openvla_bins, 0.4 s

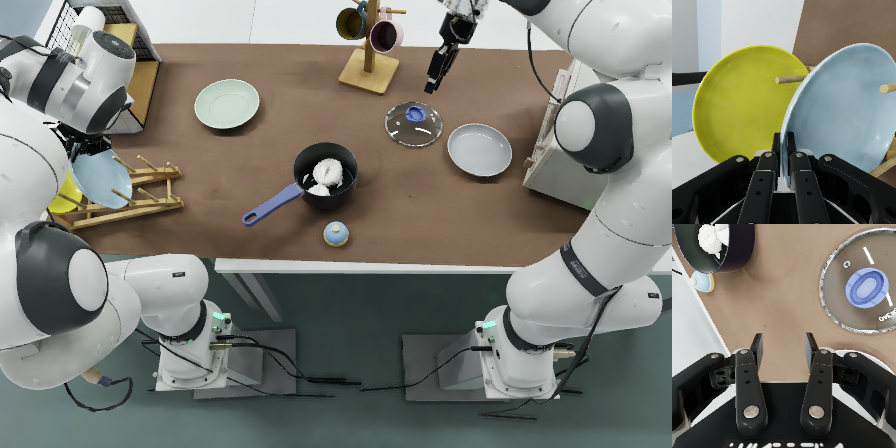R 238 -339 961, -27 75 60, 48 -44 76, 44. L -607 -155 889, -64 47 61, 73 13 67, 8. Camera 930, -1 -44 -90

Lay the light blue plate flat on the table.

103 128 109 129 130 131 129 127 124 120 128 129 128 0
